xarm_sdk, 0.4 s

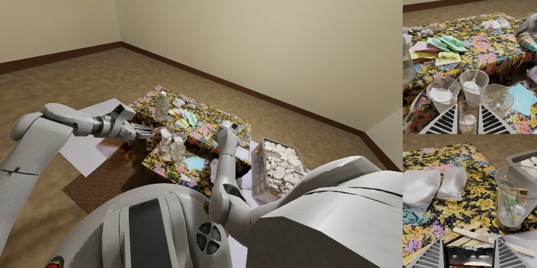R 500 -588 131, 34 -67 -66, -89 -45 1, 62. L 540 -69 252, 32 -75 -58, -92 -39 0, 22. Base. Head -26 48. Camera 45 -1 767, 59 -43 -68, -37 -90 24
right.set_servo_cartesian([500.3, -588.1, 130.7, 179.1, -48.9, -62.2])
right.set_gripper_position(438)
left.set_servo_cartesian([539.7, -68.8, 252.2, -179.8, -54.7, -67.1])
left.set_gripper_position(157)
base.move(0.0, 0.0, 0.0)
head.move(-26.1, 47.6)

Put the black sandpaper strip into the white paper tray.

right.set_servo_cartesian([500.0, -588.8, 133.0, 179.1, -49.0, -62.3])
right.set_gripper_position(373)
left.set_servo_cartesian([539.6, -68.8, 252.1, -179.8, -54.7, -67.1])
left.set_gripper_position(172)
